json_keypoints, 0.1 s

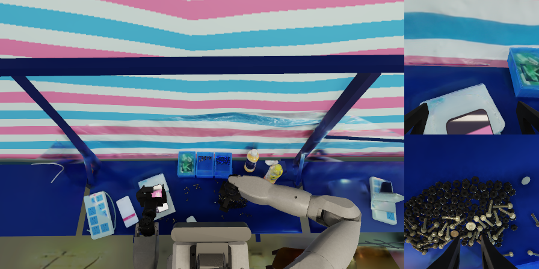R 421 -119 42, 0 -1 -100, 40 91 -1, 21. L 439 252 142, 92 0 -39, 1 -100 2, 89. Camera 63 20 1421, 46 0 -89, -1 -100 0
{"right": {"points": [421.5, -117.6, 162.1, 412.9, -137.4, 42.3, 429.5, -99.7, 41.9]}, "left": {"points": [328.1, 251.7, 187.9, 439.4, 197.6, 142.5, 438.1, 306.6, 140.6]}}

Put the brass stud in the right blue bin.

{"right": {"points": [423.1, -116.5, 161.2, 415.7, -135.8, 41.2, 432.5, -97.4, 41.3]}}
